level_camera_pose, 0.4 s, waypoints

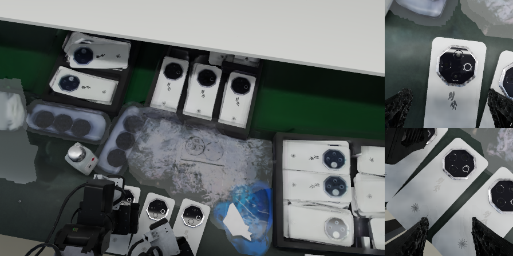R -63 904 58, -23 83 51, 90 -1 43, 51. L -189 914 144, 2 93 38, 100 0 -6, 89. Camera 951, 0 93 37, 100 0 0
R484726265477583551590499543051 L453728286502593538600500494089

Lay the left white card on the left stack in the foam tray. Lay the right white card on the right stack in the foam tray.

R493720276501582557600499499072 L455726291508587549599500484089
